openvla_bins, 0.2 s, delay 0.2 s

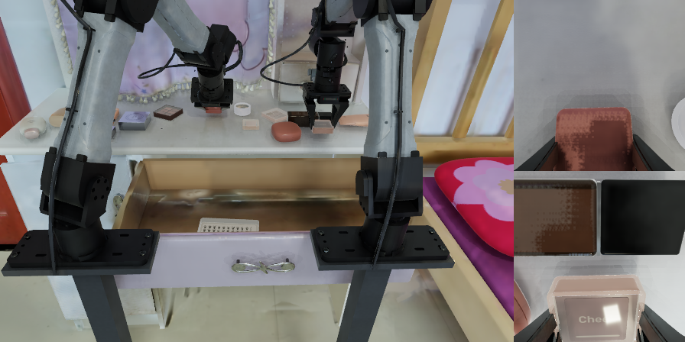R 158 -116 878, -2 85 53, 100 0 5, 50. L -115 -174 966, -7 28 96, 100 2 7, 42. Camera 413, 3 -84 -55

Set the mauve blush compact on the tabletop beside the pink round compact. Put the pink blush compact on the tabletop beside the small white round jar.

128 131 130 128 128 128 103 128 131 131 128 128 128 81
